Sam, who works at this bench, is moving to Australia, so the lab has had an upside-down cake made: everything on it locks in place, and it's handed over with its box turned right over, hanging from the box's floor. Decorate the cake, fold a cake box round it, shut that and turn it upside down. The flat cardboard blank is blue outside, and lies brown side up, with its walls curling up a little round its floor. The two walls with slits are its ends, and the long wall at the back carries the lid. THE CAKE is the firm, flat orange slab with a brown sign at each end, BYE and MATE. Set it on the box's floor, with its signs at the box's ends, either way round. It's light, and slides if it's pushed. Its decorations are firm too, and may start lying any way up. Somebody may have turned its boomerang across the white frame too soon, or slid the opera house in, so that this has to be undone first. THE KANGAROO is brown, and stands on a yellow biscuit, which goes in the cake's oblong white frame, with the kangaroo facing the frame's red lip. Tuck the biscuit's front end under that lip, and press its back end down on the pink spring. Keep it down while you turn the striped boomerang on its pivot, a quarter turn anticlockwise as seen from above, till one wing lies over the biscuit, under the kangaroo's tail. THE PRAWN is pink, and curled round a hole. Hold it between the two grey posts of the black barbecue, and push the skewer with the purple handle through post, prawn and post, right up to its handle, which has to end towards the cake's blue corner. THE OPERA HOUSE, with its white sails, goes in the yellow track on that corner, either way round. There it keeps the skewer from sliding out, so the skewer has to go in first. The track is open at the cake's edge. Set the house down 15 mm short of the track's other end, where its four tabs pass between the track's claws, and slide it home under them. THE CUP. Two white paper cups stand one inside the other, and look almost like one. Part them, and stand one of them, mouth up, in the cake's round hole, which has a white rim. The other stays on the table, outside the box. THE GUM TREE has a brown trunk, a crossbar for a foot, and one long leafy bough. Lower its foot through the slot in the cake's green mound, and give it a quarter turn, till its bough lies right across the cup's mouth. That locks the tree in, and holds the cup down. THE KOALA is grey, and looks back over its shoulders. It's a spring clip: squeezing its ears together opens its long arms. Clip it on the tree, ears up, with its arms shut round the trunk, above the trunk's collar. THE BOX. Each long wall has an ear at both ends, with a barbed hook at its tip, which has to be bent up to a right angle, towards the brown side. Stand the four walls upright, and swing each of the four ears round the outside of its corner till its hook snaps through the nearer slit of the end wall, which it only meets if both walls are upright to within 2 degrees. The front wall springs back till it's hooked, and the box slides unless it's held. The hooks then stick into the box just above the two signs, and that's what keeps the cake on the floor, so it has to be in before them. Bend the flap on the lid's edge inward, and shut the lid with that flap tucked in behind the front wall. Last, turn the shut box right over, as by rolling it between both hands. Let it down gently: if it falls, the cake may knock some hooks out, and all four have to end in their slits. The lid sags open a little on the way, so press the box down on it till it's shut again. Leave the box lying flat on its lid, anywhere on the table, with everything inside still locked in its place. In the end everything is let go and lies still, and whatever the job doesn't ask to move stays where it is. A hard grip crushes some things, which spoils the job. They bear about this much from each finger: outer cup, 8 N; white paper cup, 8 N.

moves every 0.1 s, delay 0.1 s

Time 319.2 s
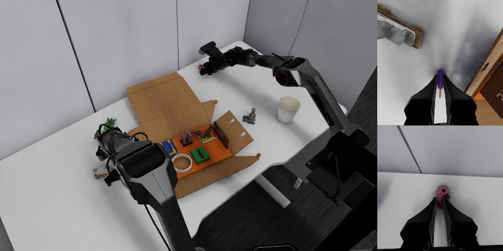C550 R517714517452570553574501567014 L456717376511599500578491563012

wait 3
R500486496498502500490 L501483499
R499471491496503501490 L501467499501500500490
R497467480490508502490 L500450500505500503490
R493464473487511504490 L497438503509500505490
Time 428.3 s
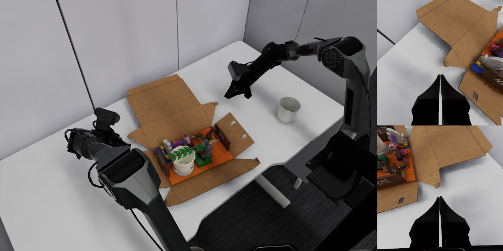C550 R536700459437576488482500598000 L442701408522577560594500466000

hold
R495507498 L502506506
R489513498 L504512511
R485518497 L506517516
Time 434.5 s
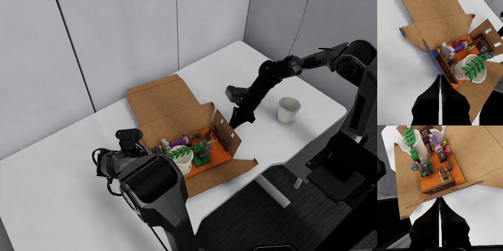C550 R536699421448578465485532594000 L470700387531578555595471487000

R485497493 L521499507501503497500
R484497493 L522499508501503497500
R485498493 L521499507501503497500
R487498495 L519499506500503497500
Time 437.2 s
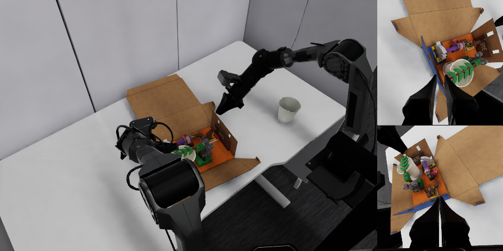C550 R525694436436569468486531594000 L480694388520590539596474509015

R486511557499504510500 L481489511481473516500
R487514555500504510500 L483490510481473515500
R487518554500504510500 L483493507487481511500
R487520554500504510500 L483496505495488508500
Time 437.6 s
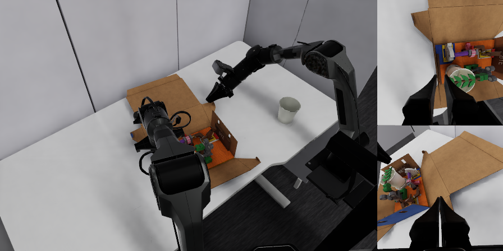C550 R517697454426560471488530595000 L480692390499598518592494538015

R488522555499504510500 L483497505501495505500
R488522555499504510500 L484497507503497504500
R496515537500503506500 L484497507503498504500
R503508520500501503500 L484496507503498504500
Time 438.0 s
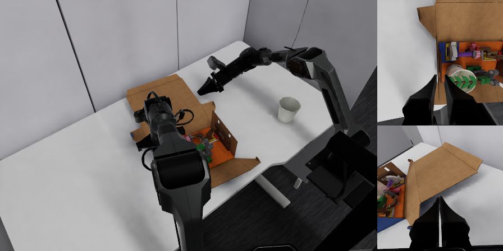C550 R510704470418551475490530595000 L479691390496599513590498543015

R508502507 L486497506503498503500
R509500505 L490498505503498502500
R509501504 L493499504
R510501505 L497499502
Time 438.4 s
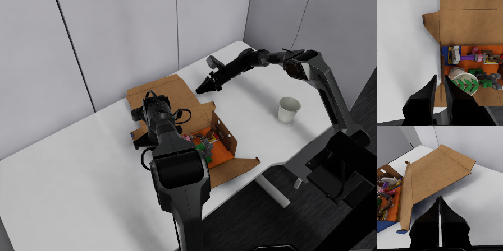C550 R509705473416549475489530595000 L476691391493599515590500544015

R508502504
R506502502
R504502500
R502502498
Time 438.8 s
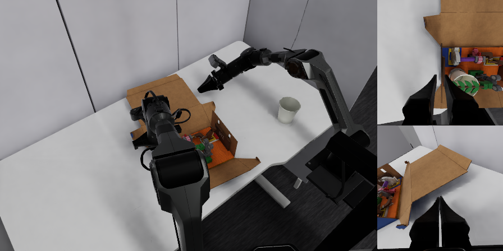C550 R511705474416549475490530595000 L476691391493599516590500544015

R501501498
hold
hold
hold
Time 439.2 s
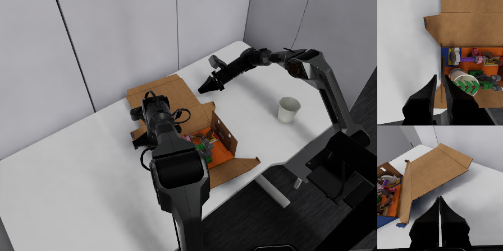C550 R512706474417549475489530595000 L476691391493598516590500544015

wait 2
L502505500
L503509500500498500500
L504511499
L504512497
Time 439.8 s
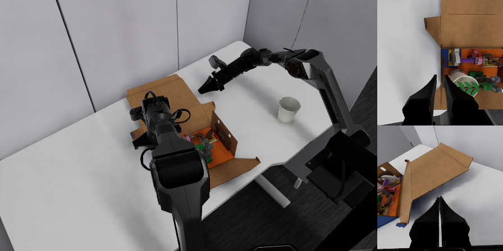C550 R512706473417549475489530595000 L476691392492598517589499546015

L504512497
L505513498
L505515498
L505515498
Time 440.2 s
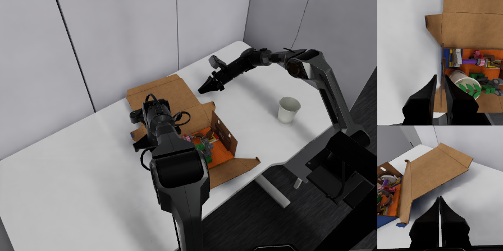C550 R512706473417549475489530595000 L476694391492598517588499547015

L504512498
L504509498
L504506498
L504506498
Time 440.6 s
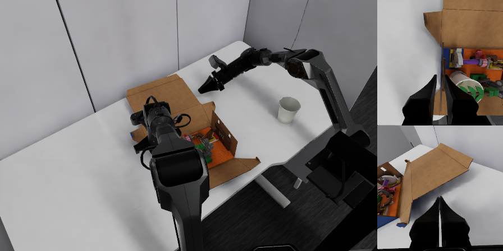C550 R512706474417549475489530595000 L476695392492598517588499547015

L504506498
L504505498
L502503498
hold
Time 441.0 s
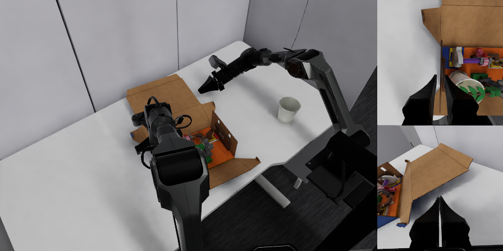C550 R512706474417549475489530595000 L477697391492598516589500546015

hold
hold
hold
L500500500500499500485
L500500500500499500485
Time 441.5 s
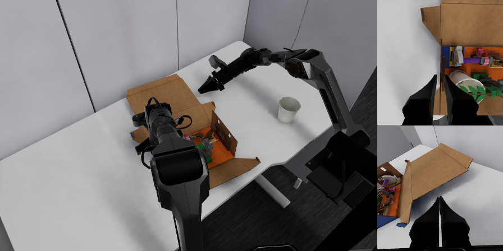C550 R512706474417549475489530595000 L477697391492598516589500546010

L500500500500499500495
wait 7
L500502500
L500505500
L500505500
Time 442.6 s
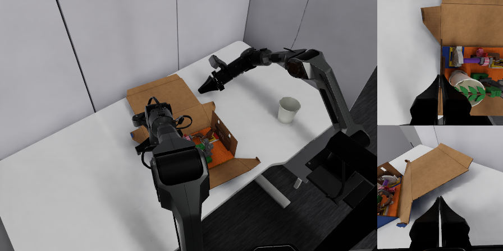C550 R512705474417549475489530595000 L477697391492598516588500547002

L500504500
L500504500
L500504500
L500504500
L500504500
L500504500
L500504500
R491506498 L500504500
R481511496 L500504500
R473516495 L500504500
R469521493 L500504500
R474513492 L500504500
R480504492 L500504500
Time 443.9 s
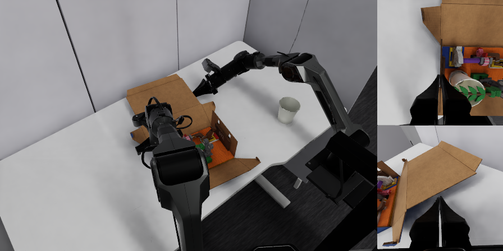C550 R504709471417550475488529595000 L477697391492598516588500547002

R488491493 L500504500
R493483492500501501500 L500504500
R496475488500499502500 L500504500
R497469484500498503500 L500504500
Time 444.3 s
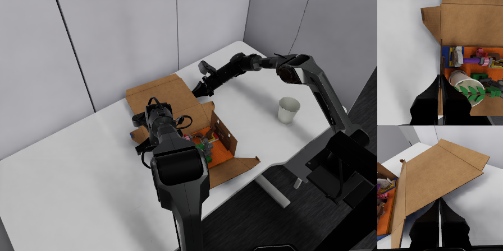C550 R502709470417551476491530595000 L477697391492598516588500548002

R497467480500497503500 L500504500
R498468476499497502500 L501504500
R498470473499497502500 L501504500
R499472470499496502500 L501504501
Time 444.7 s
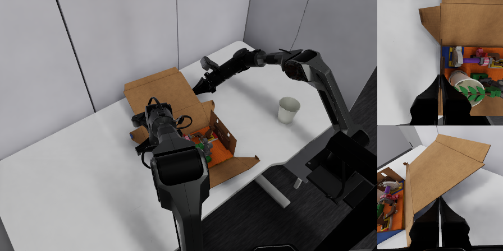C550 R504700466417551476491530595000 L477697391491598516587500549002

R500474468499495502500 L501504500
R500475465499495503500 L501504500
R500476463499495503500 L501504501
R499477461499494503500 L501504501
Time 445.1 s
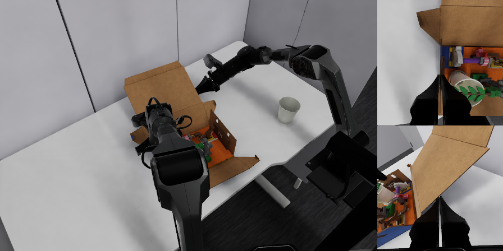C550 R507695461418552477492530595000 L477697391491598516587500549002

R499479460498494503500 L501504500
R500481458498493503500 L501504500
R500482456498493503500 L501504501
R500484454498492503500 L501504501
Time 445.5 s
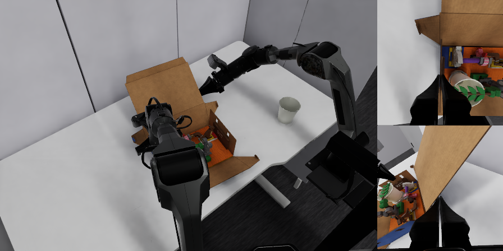C550 R510691455418552477492530595000 L477697391491598516587500549002

R499486456498492503500 L501504501
R498488457498491503500 L501504501
R497490460498491503500 L501504501
R497491461498492503500 L501504501
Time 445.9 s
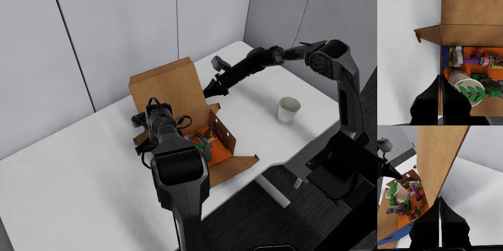C550 R512688449418552477492530595000 L477697391491598516587500549002

R496491463498492503500 L501504501
R495492464498492503500 L501504501
R495492466497491503500 L501504501
R495493466497491503500 L501504501
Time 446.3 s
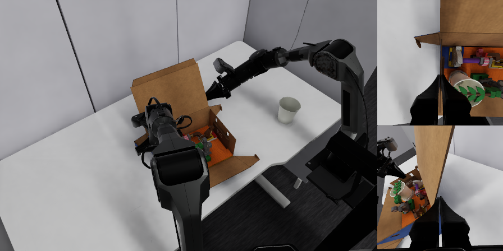C550 R514687445417551477492530595000 L477697391491598516587500549002

R496493467497491502500 L501504501
R496493466498491502500 L501504501
R495493468498492503500 L501504501
R494494471498492503500 L501504501
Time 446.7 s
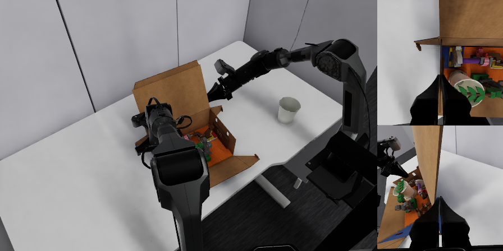C550 R515687442418551476491530595000 L477697391491598516587500549002

R493494473497492503500 L501504501
R492494474497492503500 L502504501
R492494475498492503500 L502504501
R493493475498492503500 L502504501
R493494475498492503500 L502504501
R493494475497492502500 L502504501
R493494475497492502500 L502504501
R494495483498494502500 L502504501
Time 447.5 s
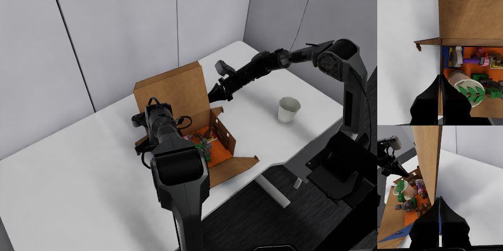C550 R515687442418551476491530595000 L476697391491598515588501548002

R495497491499496501500 L502504501
R496498498500497501500 L502504501
R498498505500499500500 L502504501
R505494507 L501502501500501500515
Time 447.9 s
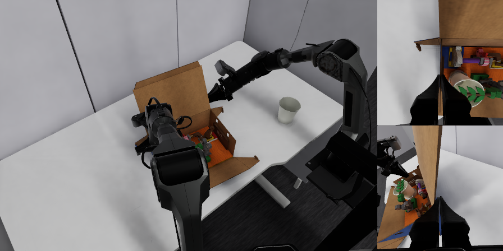C550 R515687442418552476491529595000 L476697391491598515588501548002

R513491507 L500500500500500500515
R520487506 L500500500500500500511
R523485508
R518490504 L500498500
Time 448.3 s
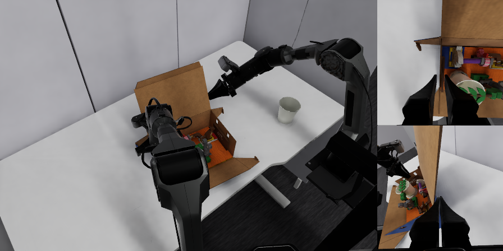C550 R519684444418551476490529595000 L477698391491598515587501549015

R510496501 L501498500
R504500499 L501498500
R502501499 L501492500
L500487500
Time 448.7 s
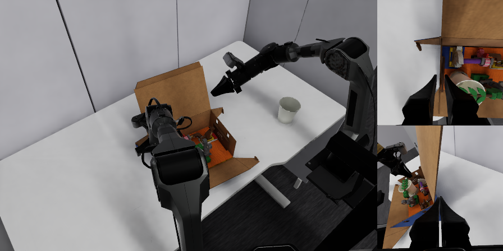C550 R522682445418551476490529595000 L476698391491598515587501549015

L500484500
L500485501
L500485502
L500485502
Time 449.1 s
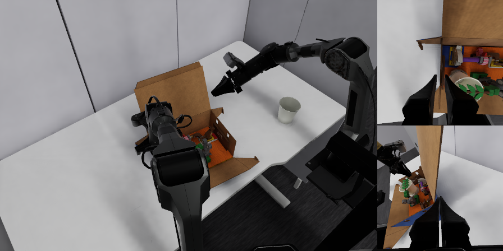C550 R522682445418551475490530595000 L477696390491599514587501549015

L500484502
L500483502
L500483501
L501486501
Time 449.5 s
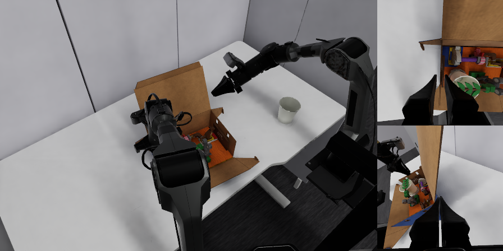C550 R522682445418551475490530595000 L476693390491599514587501549015

L501489501
L501492502
L501493502
L501492502
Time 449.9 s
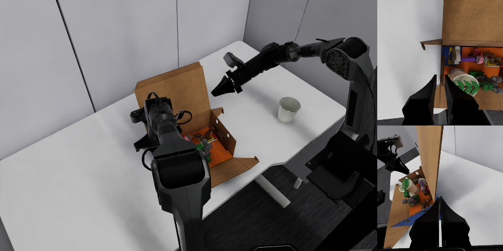C550 R522682445418551475490530595000 L476692390491599514587501549015

L501494502
L500496501
hold
hold
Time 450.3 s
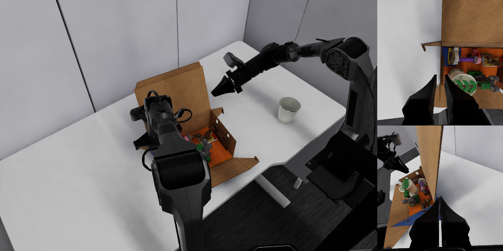C550 R522682445418551475490530595000 L476690391490598515588501548015

hold
hold
R510511501502500496500 L488502506508501493484
R521522502503500491500 L476504511515502486484
R530529503505499488500 L466505516521502481500
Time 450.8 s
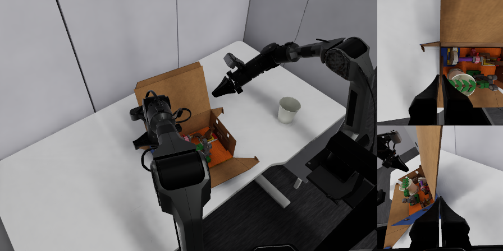C550 R524684445419553474490530595000 L475690392494598519588496547002

R532530505507499487500 L463507516523502479500
R521519505506500492500 L464510516523503478500
R510508505504501496500 L464512516523503478500
R503500504503501499500 L464510517523503478500
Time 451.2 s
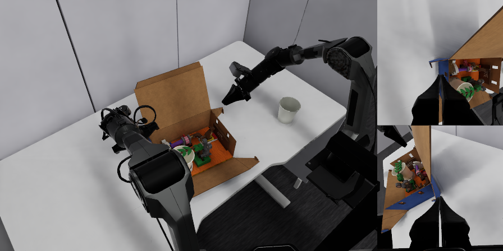C550 R532693445427563475492529595000 L463691397518589542585464540000

R500497504503501500500 L464506517523503478500
R500497504503501501500 L478504511516503485500
R500497504 L490502505509502491500
R500498503 L499501502503501496500
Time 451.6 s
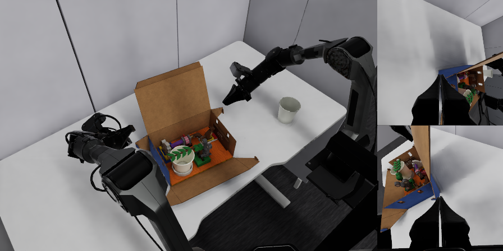C550 R533693445427564476492528596000 L453693401534572560576441528000

R499498502 L501502501
R499499501 L500503499
L500504499
L500504499
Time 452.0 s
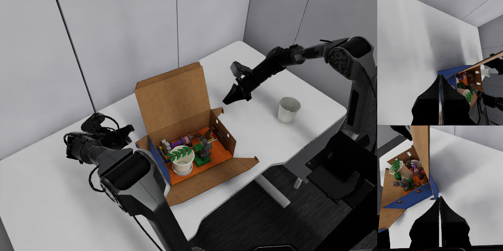C550 R533693446427564477493526596000 L453693402536571561575439526000

L500503499
hold
hold
hold
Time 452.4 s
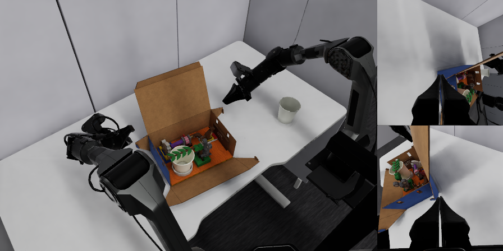C550 R533693446426564477493526596000 L453693402537570561574438526000

R491507497 L503509506
R483514494 L507517513
R487516488 L510517506
R494516481 L514512498
R502514477 L518506490
